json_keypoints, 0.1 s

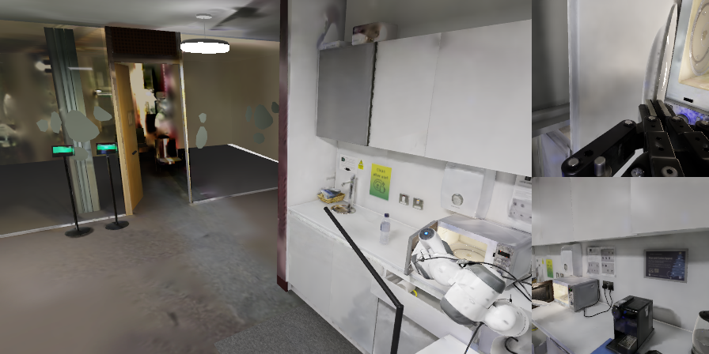R 407 -225 169, 6 -70 -71, 9 -71 70, 5. Camera -409 1308 1060, 84 -47 -27, -49 -87 0
{"arm": {"points": [400.8, -141.1, 254.4, 406.4, -216.2, 160.2, 408.6, -233.9, 177.7]}}

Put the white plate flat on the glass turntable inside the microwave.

{"arm": {"points": [397.9, -152.2, 251.7, 405.2, -231.5, 161.4, 406.6, -245.3, 175.8]}}
